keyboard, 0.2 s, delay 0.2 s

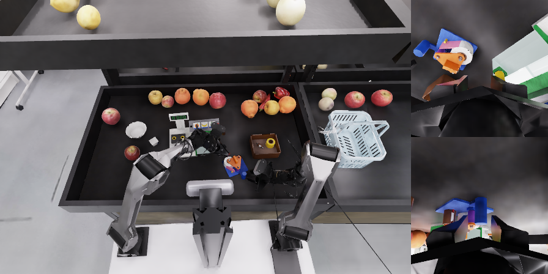R 192 1025 443, -67 66 35, -48 -1 -88, 35. L 42 948 544, 32 90 29, -77 7 63, 39. Camera 1084, -2 84 54, 100 2 0

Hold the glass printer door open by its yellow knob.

R> a9 f9 w3 q1 L> a2 f8 w3 i1
